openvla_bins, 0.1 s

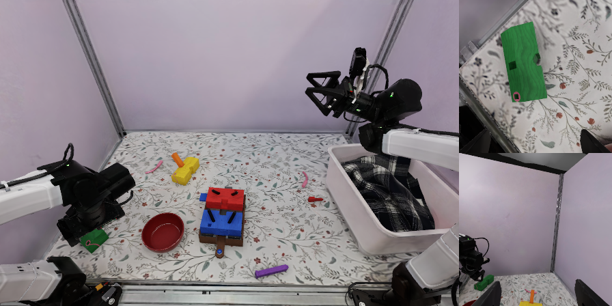R 205 -171 541, -93 -38 -1, 27 -69 67, 72. L -369 201 599, -37 54 76, 67 -41 62, 86. Camera 649, -1 -77 -64

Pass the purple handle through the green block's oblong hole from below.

128 128 128 128 128 128 197 124 133 130 130 124 124 233
